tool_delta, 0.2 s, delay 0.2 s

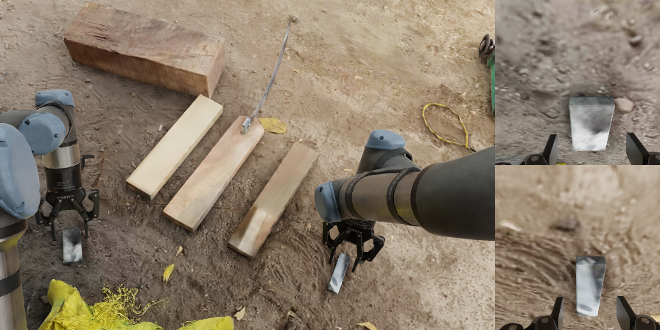R 294 1126 463, -16 83 -53, 91 -7 -40, 52. L -325 1110 507, 6 77 -63, 97 11 22, 66. Camera 1160, 6 84 54, 100 -7 0

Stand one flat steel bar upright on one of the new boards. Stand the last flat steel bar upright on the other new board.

R504500517499500500499 L506500517500500500501
